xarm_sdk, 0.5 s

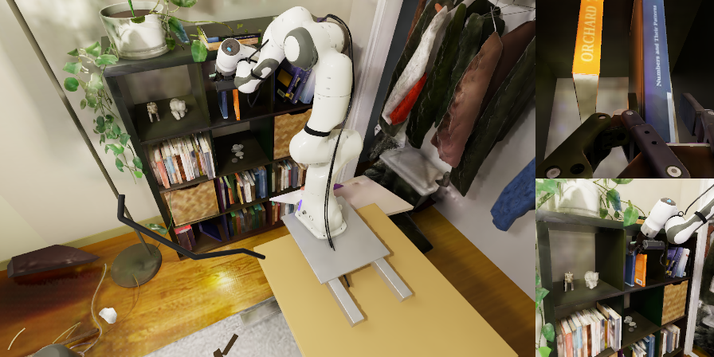R 686 168 558, 71 -3 -70, 6 100 2, 43. Camera -646 505 1211, 65 -29 -70, -40 -92 0
arm.set_servo_cartesian([686.3, 168.0, 557.9, 178.7, 45.5, 175.5])
arm.set_gripper_position(417)

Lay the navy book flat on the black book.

arm.set_servo_cartesian([687.4, 164.5, 558.6, 179.7, 45.6, 175.8])
arm.set_gripper_position(0)
